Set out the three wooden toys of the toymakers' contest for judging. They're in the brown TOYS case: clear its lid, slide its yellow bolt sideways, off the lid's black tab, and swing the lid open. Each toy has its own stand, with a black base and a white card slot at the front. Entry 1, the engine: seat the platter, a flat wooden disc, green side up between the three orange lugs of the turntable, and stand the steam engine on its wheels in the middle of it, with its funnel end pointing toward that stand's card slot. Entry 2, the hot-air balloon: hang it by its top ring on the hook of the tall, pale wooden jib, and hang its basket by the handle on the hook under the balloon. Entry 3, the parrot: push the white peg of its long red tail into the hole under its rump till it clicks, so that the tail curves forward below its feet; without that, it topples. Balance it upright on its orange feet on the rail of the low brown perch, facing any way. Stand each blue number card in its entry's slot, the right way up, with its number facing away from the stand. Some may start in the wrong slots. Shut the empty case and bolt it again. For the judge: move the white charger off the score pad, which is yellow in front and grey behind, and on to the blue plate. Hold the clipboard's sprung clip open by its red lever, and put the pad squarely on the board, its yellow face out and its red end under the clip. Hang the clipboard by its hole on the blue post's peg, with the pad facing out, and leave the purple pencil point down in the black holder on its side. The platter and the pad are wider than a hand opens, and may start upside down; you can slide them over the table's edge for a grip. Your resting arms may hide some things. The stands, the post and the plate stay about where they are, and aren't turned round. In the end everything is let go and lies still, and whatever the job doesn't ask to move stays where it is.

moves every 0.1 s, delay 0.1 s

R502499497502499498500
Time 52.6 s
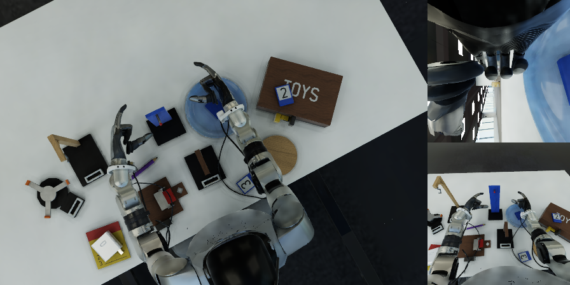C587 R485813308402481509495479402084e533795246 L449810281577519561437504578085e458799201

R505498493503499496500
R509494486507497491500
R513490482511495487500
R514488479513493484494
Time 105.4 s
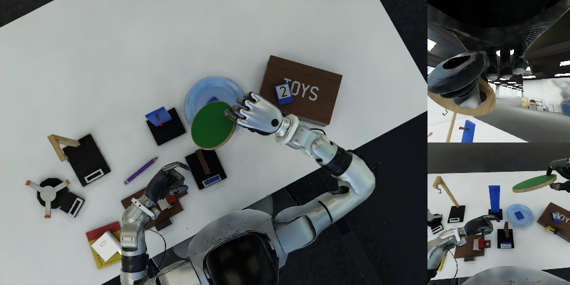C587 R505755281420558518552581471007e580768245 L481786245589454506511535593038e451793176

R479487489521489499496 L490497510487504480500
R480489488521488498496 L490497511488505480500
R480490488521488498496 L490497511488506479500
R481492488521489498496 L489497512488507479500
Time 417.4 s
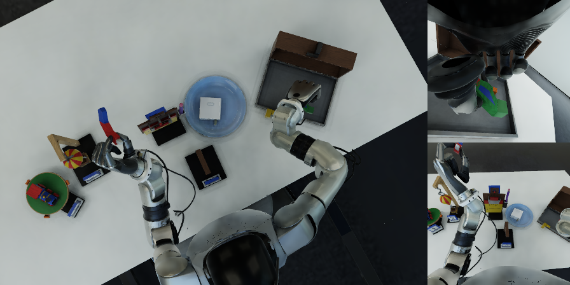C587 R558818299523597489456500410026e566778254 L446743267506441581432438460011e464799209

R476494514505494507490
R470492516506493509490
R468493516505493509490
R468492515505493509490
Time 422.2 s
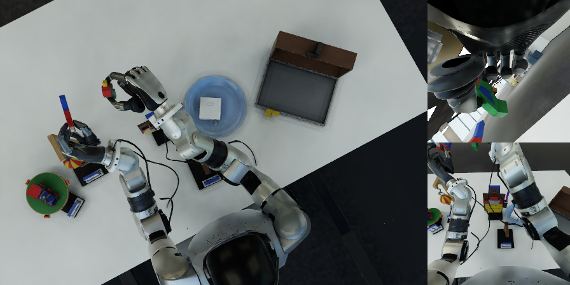C587 R443740290402518493514539409026e510769253 L423748276489442581410471467011e460793216

R484478472501491511490 L511497514
R486481475501492509490 L508495507
R488485477501493507490 L507495506
R490487479500494506490 L506495505
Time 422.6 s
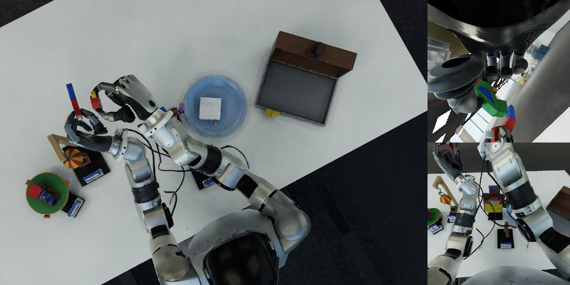C587 R439734284401506487515540410026e507767250 L426747281488443581411471466011e461790220

R492489482501495505490 L506496504
R492490483501495504490 L505495502
R492491483501495503490 L504495500
R492491483501494503490 L504493499
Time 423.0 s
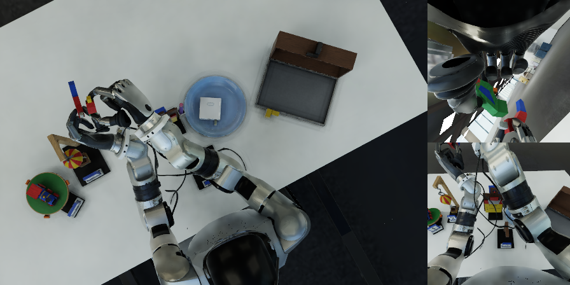C587 R437732281401501484515540410026e506766249 L427747282488443581411471466011e462790221

R493491483501495504490 L505492498
R493491483501495504490 L504493498
R494493484501495503490 L504495498
R495494487502496502490 L503497500
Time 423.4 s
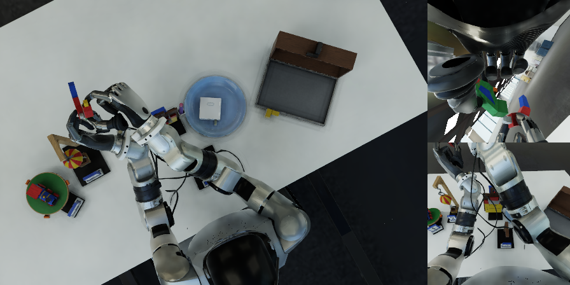C587 R436730279402498482516540410026e505766248 L427745281488443581411471466011e462790221

R496496488502497501490 L503499501
R496496489502497501490 L502499501
R496496488502497501490 L502499501
R496496488501496501490 L502499501
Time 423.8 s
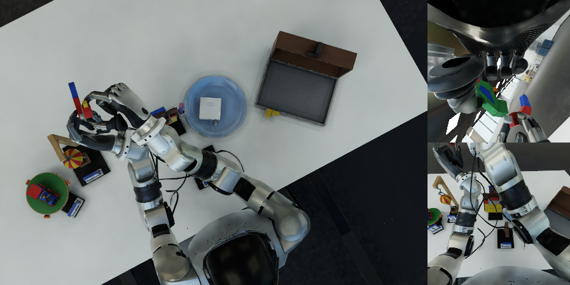C587 R436730279402498482516540410026e505766248 L428745281488443581411471466011e462790221

R496497490501497501490
R498497494
R499498497
hold
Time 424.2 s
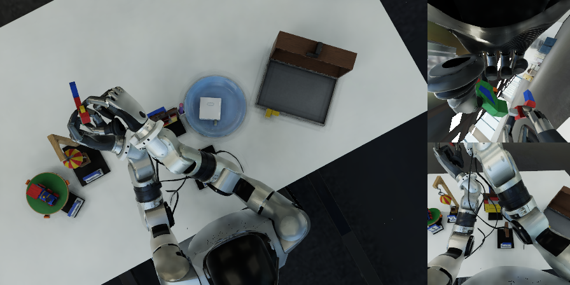C587 R435729276402497479518541410026e505766247 L428745281488443581411470466011e462790221

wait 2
L500499500500501499493
L501498500500501498493
L501498499501500497493
L501498499501500497493
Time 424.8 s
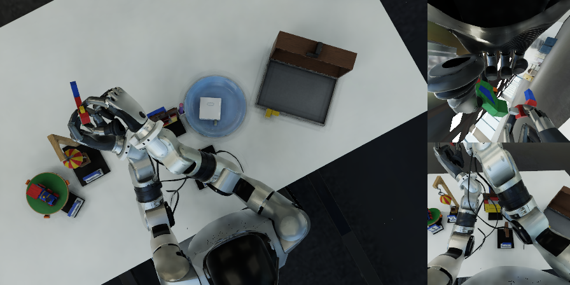C587 R435729276402497479518541410026e505765247 L429744281488443581410471467011e462790221

L501497498
L501496497
L502495496
L502494496
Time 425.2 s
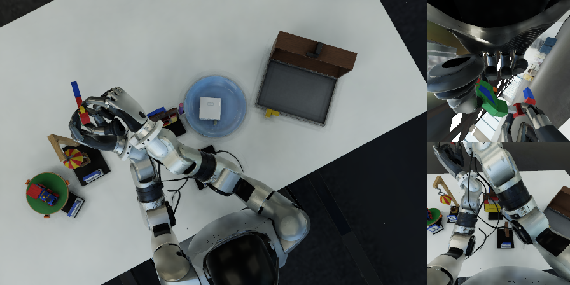C587 R435729276402497479518541411026e505765247 L429743281488443581410472467011e463790222

L502494495
L502495496
L503495496
L504495497
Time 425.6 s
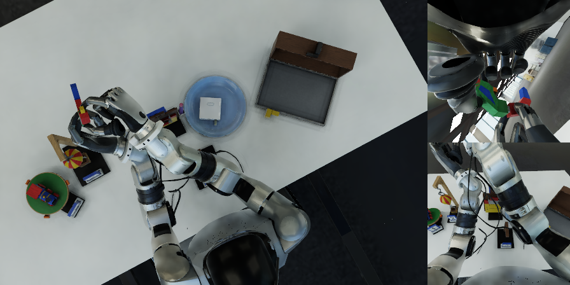C587 R435728276402497479518541411026e505765247 L430741279487442581410473466011e463790222

R500502501 L504495496
R500502501 L504495496
R500502501 L504495496
R500502501 L503496497
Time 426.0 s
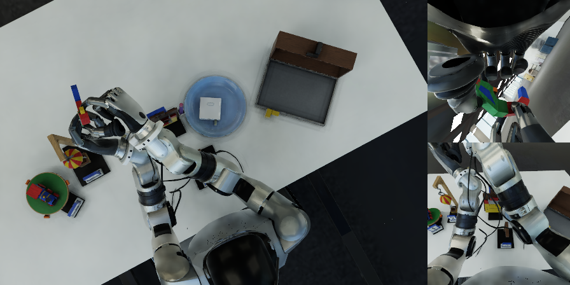C587 R435728276402496479518541411026e505765247 L430740278486443581410474466011e463790222

R500502501 L503496498
R500502501 L503496498
R500502502 L503497498
R500502502 L503496498
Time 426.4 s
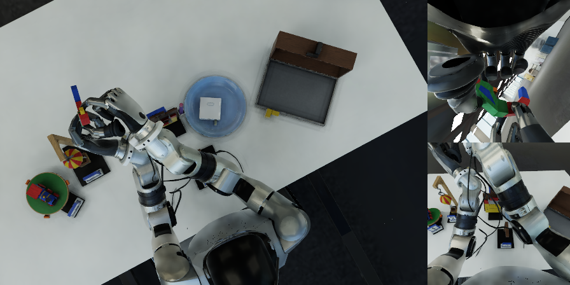C587 R435728275402496478518542411026e505765247 L430739278486444582410474466011e463790222

R500502501 L503496498
R500502501 L503497499
R500502501 L503497499
R500502501 L503497499
R500502501 L502497499
R500502501 L502497499
R500502501 L502497499
R500502501 L502497499
R500502501 L502497499
R500502501 L502498499
R500502501 L502498499
R500502502 L502497499
R500501501 L502497499
R500501502 L502497499
R500502502 L502498500
R500502502 L501498500
R500501502 L500500501
R500502502 L500501502
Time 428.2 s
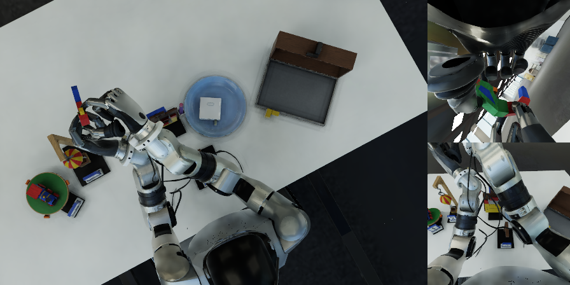C587 R435728275403496478519541411025e505765247 L431739278486444582410473466011e464790222

R500502502 L499503503
L498504503
L498504503
L498503503
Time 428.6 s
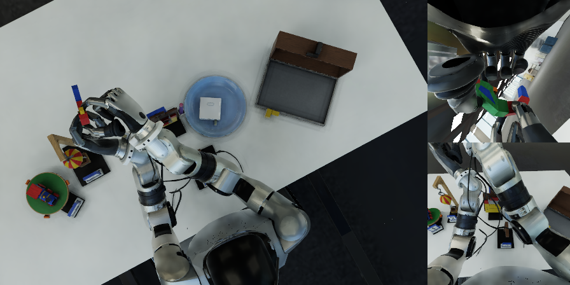C587 R435729276402496478518541411025e505766247 L431740278487442581410473466011e464790222

L498503502
L498502502
L498502502
L498502502
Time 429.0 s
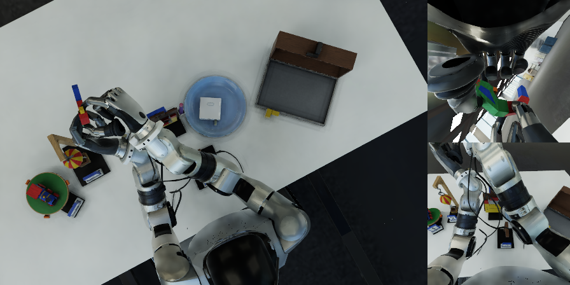C587 R435729276402497479518541410025e505766247 L431740278487442581410473466011e464790222

L498502501
L498502501
L498502501
L498501501
L498501501
L498502500
L498502500
L499502500
L499502500
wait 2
R500499499501500500514
R500499499501500500511
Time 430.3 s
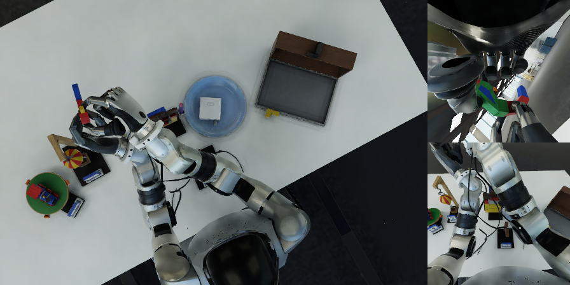C587 R435729276402497479518541410025e505766247 L431740279487442581410473466011e463790222

R500499499501500500508
hold
hold
hold
R500498500500500500512
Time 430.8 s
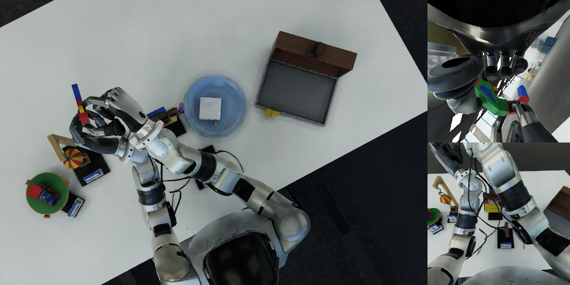C587 R435729276402497479518541411029e505766247 L430740279487443581410473466011e463790222

R500498500500500500512
R500499500500500500507
hold
hold
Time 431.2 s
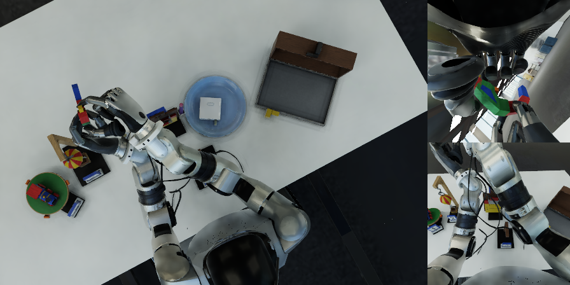C587 R435729276402497479518541411038e505766248 L431740279487443581410473466011e463790222

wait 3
R505500502
R510500504
R521503507501500499500 L498503496498502500493
R529507508502499498500 L497506492497505500493
R534514507503498495500 L496510486495509500493
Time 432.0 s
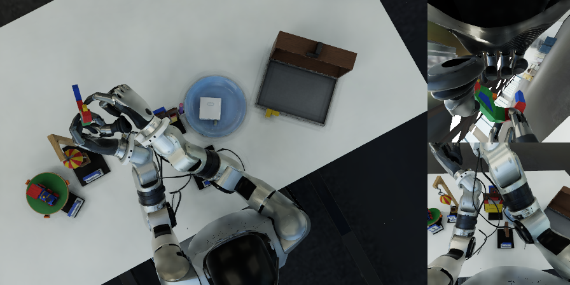C587 R441730279402498479519540410038e508769250 L430742278489444582409472469011e463792219

R534518502505496492500 L495512482495511500493
R530518498505496491500 L496511481495511500493
R528521496506496490500 L498510482496512500493
R527524495506495488500 L500512482495513500493
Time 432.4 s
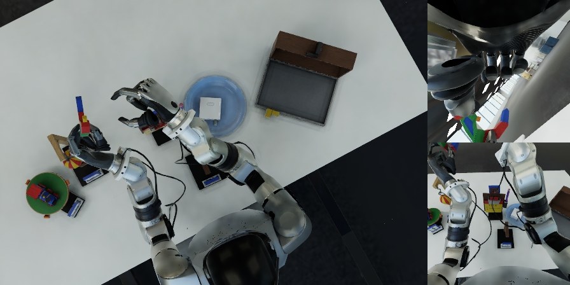C587 R452736281403508476525542413038e516776254 L429747273499450587406470482011e461796211

R529528497506495487500 L500514482495513501493
R520518496504496491500 L500509487497509501493
R520518496504496492500 L502509488497509500493
R523521497504496491500 L503511486496510500493
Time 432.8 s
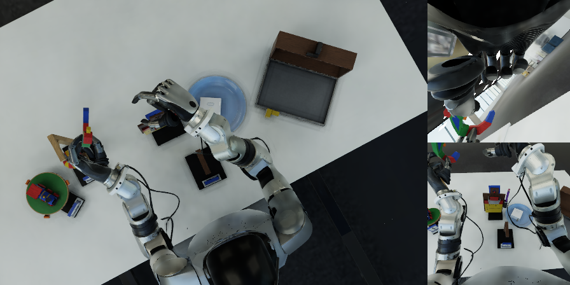C587 R461745281406523473535544417038e525781257 L429752268511456589405469497011e460799202

R530528499505496488500 L504516482495512500493
R520518496504496492500 L502509487497508501493
R520517496504495492500 L504509487498508501493
R523521498504495491500 L505512487496510501493
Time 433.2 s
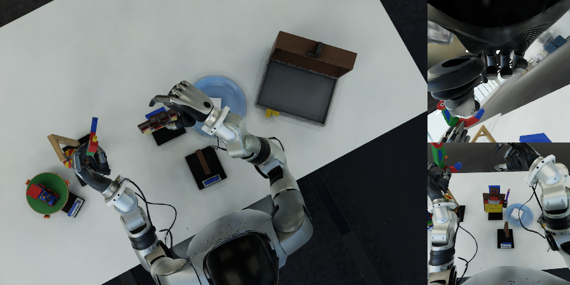C587 R469753280411536472543544421038e534784257 L431757263522461590405469510011e460801194

R531527500505496489500 L506518484494512500493
R521517498503496493500 L504510488497508500493
R521516498504496493500 L505510488498508500493
R525520499504496491500 L507514487496509501493
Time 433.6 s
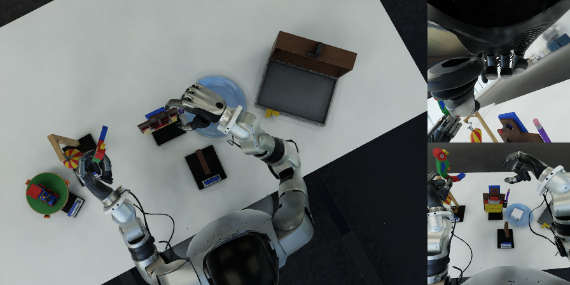C587 R477761280418548470552542425038e543787256 L433763260533467588408470523011e460801186

R532527501505496488500 L509519485494511501493
R522516499504497493500 L505511489497508501493
R521516499504497493500 L507511489497508501493
R525520500504496492500 L508516488496509501493
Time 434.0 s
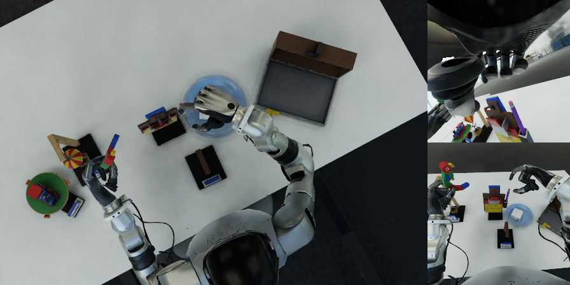C587 R485769280426560470560539430038e552788254 L437768256544472585412471536011e462801180

R532526501505496489500 L511523486494511500493
R523517501503497493500 L506514490496507500493
R523517501503498492500 L508515491496508500493
R526521501504497491500 L511519490495509500493
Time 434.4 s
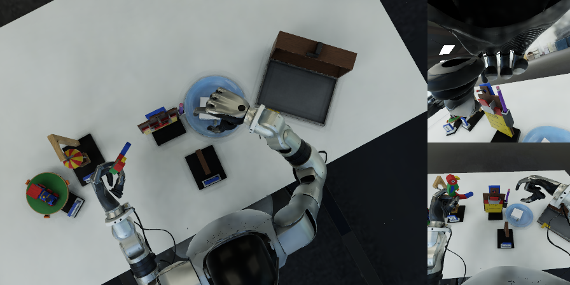C587 R493777280435570470568535435038e560788251 L441774253554477581417472548011e463800175

R533527502505497488500 L515525488493511500493
R523518502503498493500 L510517491495508500493
R523517502503498493500 L511516492496508500493
R526521502504497491500 L514520491495509500493
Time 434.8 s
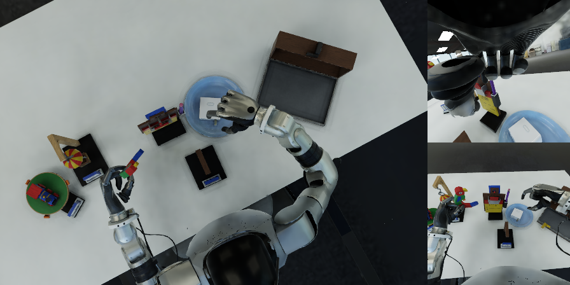C587 R502785280446579472575529440038e566787248 L447781250564482575424475560011e464799171

R533526502505497488500 L518526489493511500493
R523517502504498493500 L512519492495507500493
R524517503504499493500 L514519493495508501493
R527521503505498491500 L517523492494509501493
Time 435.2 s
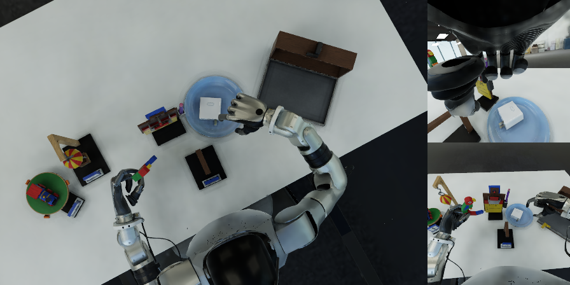C587 R510793279457586473580523445038e570785245 L453787248573486567432478570011e466798169

R534527503506498488500 L522528491492511501493
R524518503504499492500 L514520493494507500493
R524517503504499492500 L517521493495507500493
R526520503505499491500 L521525493494509500493
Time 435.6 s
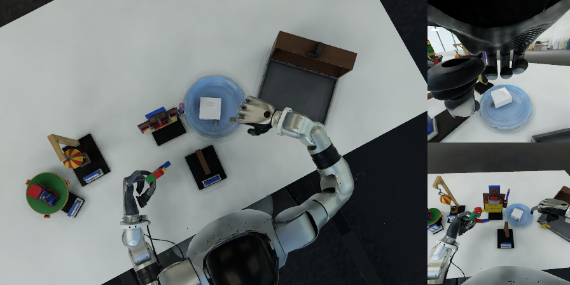C587 R518801280469592477585516450038e574784242 L460794246581491558441482579011e467798168

R532525503505498489500 L527530492493511500493
R527520503505499491500 L529529494493511500493
R522515503504499493500 L531529495493510500493
R516510502502500496500 L527525497494508499493
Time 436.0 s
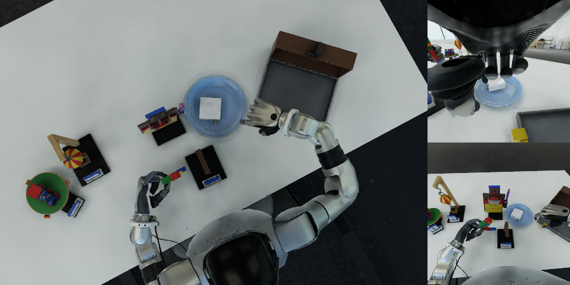C587 R526808280481596481588508454038e576782241 L470803245588496547453487587011e468798168

R512505502 L526519500495505499493
R508502502 L525515503496503499493
R506500502 L517510503
R505499502 L515508504
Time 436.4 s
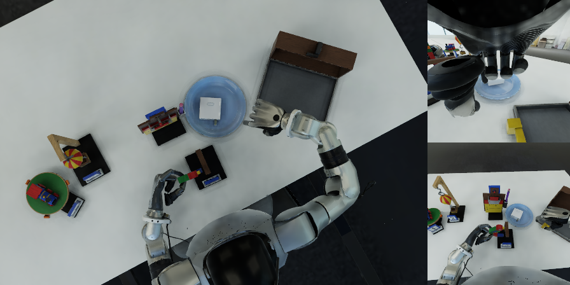C587 R528811280484597482589506455038e576782240 L479808245592498540460490591011e471800169

R504498502 L514506505
R504498502 L513505505
R503498501 L511504504
R502499500 L509503504
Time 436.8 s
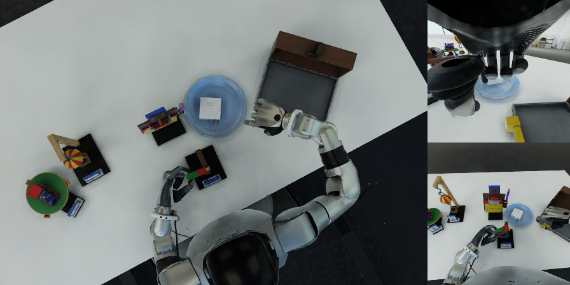C587 R529810280484597483589506455038e577782240 L484810247592498540460491591011e473801171

L508503504
L508503503
L506504502
L506504502
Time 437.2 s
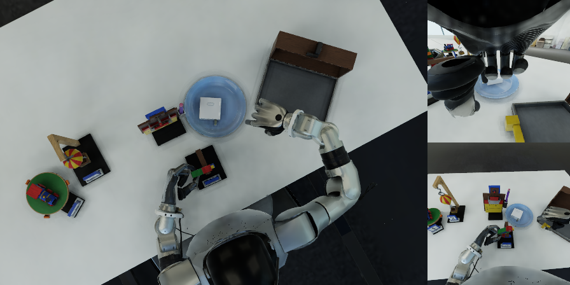C587 R529810280484597483588507454038e577782240 L487810249592499540460491591011e475801172

L507504502
L505503501
L502503500
L500503499
